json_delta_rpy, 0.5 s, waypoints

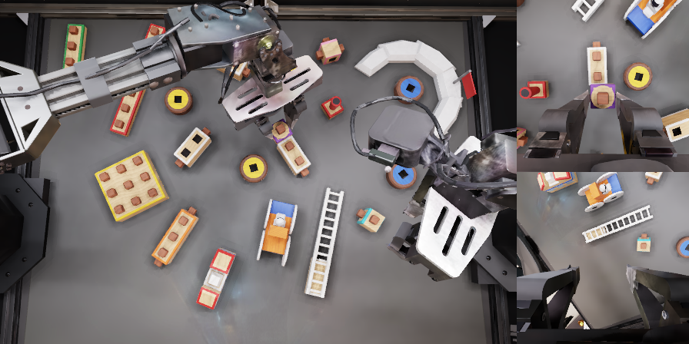R 1 -171 256, -20 28 -94, 76 -56 -33, 50. L 169 -36 86, -23 -12 -97, -51 86 2, 30. Camera 3 0 712, 14 0 -99, 0 -100 0

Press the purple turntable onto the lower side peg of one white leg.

{"right": {"position": {"x": 0.1, "y": 0.0, "z": 0.2}, "grip": 0.89}, "left": {"position": {"x": -16.2, "y": -18.0, "z": -8.6}, "rotation": {"roll": -0.4, "pitch": 0.0, "yaw": 1.0}, "grip": 0.00}}
